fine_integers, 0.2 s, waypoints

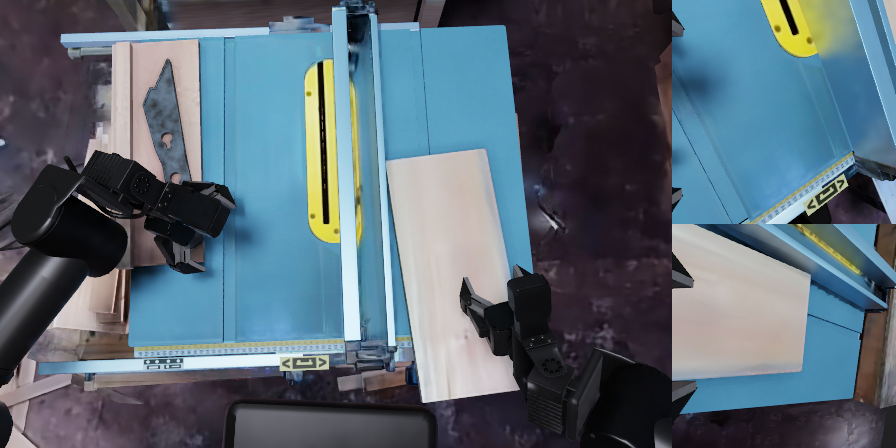R 372 -233 103, 73 16 -66, 26 -96 6, 70. L 423 188 80, -19 -46 -87, -93 36 1, 100. Camera 247 -4 1010, 22 1 -98, 4 -100 0
37179,-23347,10312,-27835,-4138,-12716,7022,42312,18771,8000,15239,-22069,3914,10038

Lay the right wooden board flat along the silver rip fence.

30936,-24928,10666,-27829,-5742,-13638,6994,42204,18228,10667,15229,-22057,3905,10043
